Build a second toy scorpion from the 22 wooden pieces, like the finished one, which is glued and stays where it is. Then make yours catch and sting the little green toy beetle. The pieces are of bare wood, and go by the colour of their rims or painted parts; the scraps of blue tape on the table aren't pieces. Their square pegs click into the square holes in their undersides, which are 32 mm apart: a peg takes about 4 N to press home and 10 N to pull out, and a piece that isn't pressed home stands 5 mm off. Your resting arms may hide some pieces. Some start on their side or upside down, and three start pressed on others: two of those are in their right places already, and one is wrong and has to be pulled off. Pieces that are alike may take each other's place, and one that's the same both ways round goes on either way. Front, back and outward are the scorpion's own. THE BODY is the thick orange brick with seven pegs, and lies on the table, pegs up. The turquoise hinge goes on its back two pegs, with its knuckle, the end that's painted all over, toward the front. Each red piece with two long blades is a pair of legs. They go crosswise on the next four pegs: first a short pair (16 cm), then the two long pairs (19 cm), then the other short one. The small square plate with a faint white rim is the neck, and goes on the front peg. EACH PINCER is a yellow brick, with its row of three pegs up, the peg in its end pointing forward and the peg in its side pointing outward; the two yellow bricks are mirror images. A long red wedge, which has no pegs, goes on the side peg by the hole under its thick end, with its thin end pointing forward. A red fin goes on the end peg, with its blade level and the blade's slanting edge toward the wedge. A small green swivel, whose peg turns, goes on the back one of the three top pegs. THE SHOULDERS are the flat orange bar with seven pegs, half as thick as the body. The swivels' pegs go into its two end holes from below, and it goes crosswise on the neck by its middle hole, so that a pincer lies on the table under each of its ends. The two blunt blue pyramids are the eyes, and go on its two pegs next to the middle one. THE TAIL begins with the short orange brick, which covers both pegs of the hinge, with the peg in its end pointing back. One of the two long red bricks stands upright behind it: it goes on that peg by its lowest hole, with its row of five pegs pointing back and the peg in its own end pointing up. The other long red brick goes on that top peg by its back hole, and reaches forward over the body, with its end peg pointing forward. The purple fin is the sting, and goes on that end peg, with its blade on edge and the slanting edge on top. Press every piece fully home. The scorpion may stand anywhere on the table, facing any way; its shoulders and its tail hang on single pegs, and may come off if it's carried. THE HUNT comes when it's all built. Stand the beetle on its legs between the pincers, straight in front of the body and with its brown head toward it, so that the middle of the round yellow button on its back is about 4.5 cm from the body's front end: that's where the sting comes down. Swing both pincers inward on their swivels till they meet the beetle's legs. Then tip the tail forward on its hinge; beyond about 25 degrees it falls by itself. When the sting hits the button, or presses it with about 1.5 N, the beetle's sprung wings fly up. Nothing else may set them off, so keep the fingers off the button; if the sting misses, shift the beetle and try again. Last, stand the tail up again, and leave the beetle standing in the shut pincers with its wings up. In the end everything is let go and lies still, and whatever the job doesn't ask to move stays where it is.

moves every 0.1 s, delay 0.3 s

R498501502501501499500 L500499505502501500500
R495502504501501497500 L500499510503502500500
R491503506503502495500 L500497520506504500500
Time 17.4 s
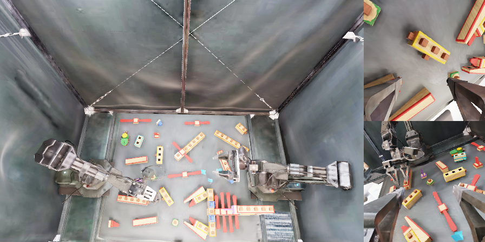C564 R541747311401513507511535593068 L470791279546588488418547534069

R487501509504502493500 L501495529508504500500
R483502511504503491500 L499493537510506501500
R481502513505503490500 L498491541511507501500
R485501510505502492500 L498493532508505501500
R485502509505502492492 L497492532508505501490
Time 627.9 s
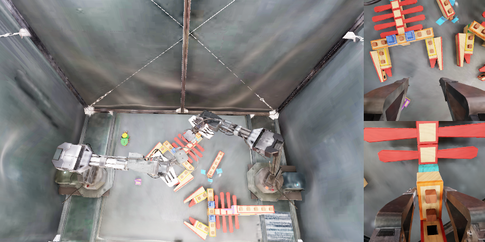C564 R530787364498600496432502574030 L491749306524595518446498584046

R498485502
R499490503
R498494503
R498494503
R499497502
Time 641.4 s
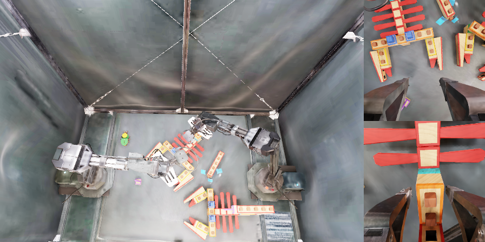C564 R530793364500600494433505574047 L491749306524595518446497584046

R502499497 L497502500499499500500
R499493496 L495504500498498500500
R495483493 L491508500497494501500
R489473491501500501500 L487510500496492501500
R484462489502499502500 L484512501495490501500
R483455487503499503500 L483513501495489501500
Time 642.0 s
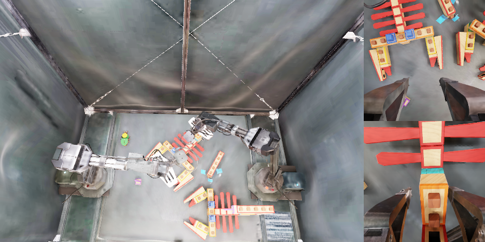C564 R531793363502600492433507574048 L490750306523596517445498584046

R485457489503499504500 L485512501496490501500
R501467483503496504505 L483514500495488501500
R516475478503493504505 L479518499494486501500
R520481477503493503500 L481516500495487501500
R524491477503492502500 L479517500495487502507
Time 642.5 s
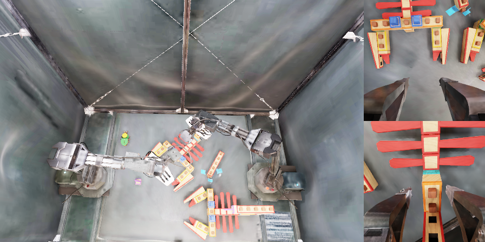C564 R527781359502600493433506574049 L484755305519597514433502575046

R529499477503491501500 L476519499495486502507
R528502480502492501500 L478518499495487502500
R529505480502493501506 L476519499495486503500
R531508478502493500506 L473522499495484503500
R525507481501494500500 L478518499496487503500
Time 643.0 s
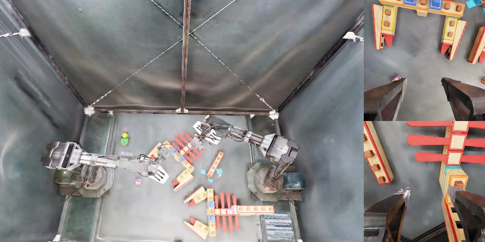C564 R537777351500600496426502567052 L474763305514599510419505559053

R524508481501493500500 L476519499495486503500
R529511480501493500500 L473522499495484504500
R530514480501493500500 L470524498495482504500
R527516481501493500500 L470523498495483504500
R521520485501494500500 L472523498495484504500
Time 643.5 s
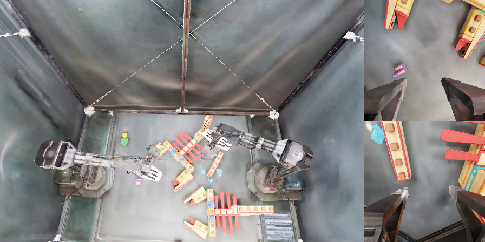C564 R550781343500600498420501560058 L464770304509599506408506539053

R516523488501495500500 L474522498496485504500
R509523492501497500500 L476523498497486504500
R505523495 L477524498497488504500
R503520496 L481525499498490504500
R502518497 L484525499498491504500
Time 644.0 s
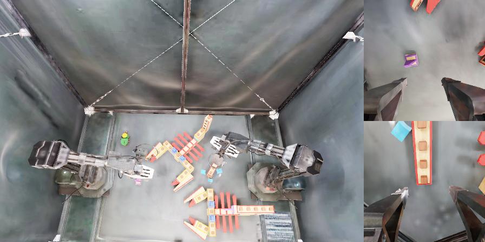C564 R560789337499600500416499554058 L451780303503600500401503513053

R501513497 L489519499499494503500
R501510497 L493518500499497502500
R502509497 L495517500
R501508497 L496517500499498503500
R502507496 L496514500500499503500
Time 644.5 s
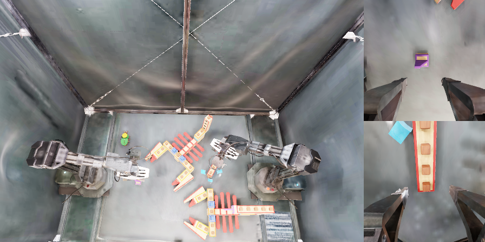C564 R560794337498600500416498554058 L445787302502600498400502503053

R501505496 L496513501
R502505496 L496513500
R501504497 L496514500
R501504497 L496511500
R501504497 L495511501
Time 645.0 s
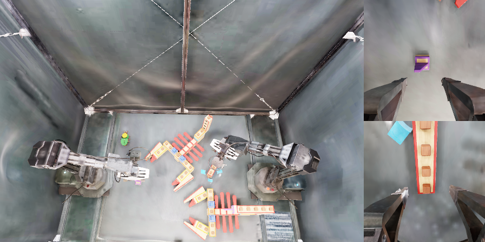C564 R560795337498600500416498554058 L445791302502600498400502502053

R501504496 L495511501
R502504497 L496509500
R502503497 L496507500
R501503499 L496506500
R501503498 L496506500
